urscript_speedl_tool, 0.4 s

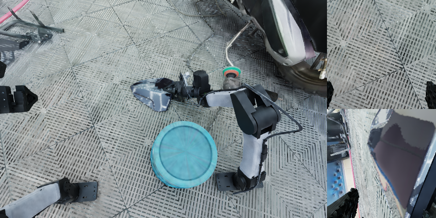R 48 696 391, -91 37 19, 36 93 -7, 49. L -407 415 199, -5 87 49, 100 1 8, 94. Camera 744, 4 92 39, 100 -4 0

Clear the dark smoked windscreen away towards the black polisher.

speedl(in_tool([-0.001, -0.007, -0.005, 0.09, -0.01, 0.00]), a=5) # right
rq_move(137) # right
speedl(in_tool([0.000, 0.000, 0.000, 0.00, 0.00, 0.00]), a=5) # left
rq_move(0) # left
